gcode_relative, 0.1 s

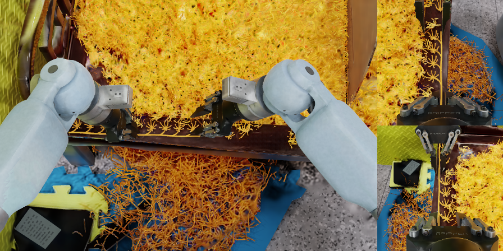R 492 -17 39, 12 56 -82, 98 -20 0, 35. L 499 108 12, -7 -33 -94, -98 20 0, 11. Camera 114 58 1286, 29 -5 -96, -17 -99 0

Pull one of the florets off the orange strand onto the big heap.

T1 G91 G1 X0.0 Y-0.3 Z-0.8 A0.0 B0.0 C0.0 S34.5
T2 G91 G1 X0.5 Y-0.5 Z-1.2
